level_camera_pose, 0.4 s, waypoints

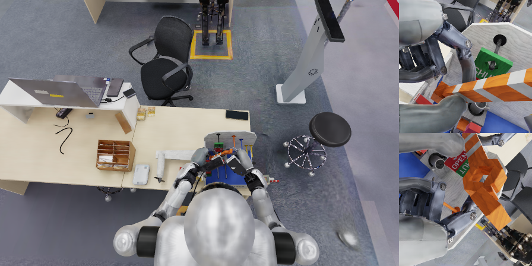R 109 954 400, -85 46 25, 14 -26 96, 27, tips 45 125 104, 42 159 117, 15 109 55, -1 115 59, -24 114 57. L 69 1013 414, 74 65 18, 1 25 -97, 8, tips 39 -124 82, 42 -132 124, 17 -105 64, 1 -110 63, -23 -110 63. Camera 1316, -1 88 47, 100 1 0
R527739350415546525514474596027t500500500i500500500m500500500r500500500l500500500 L517753354574565518501525403008t500500500i500500500m500500500r500500500l500500500

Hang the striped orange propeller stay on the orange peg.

R524738350414546525514474596031t500501499i500499500 L517753354573565518501525403000
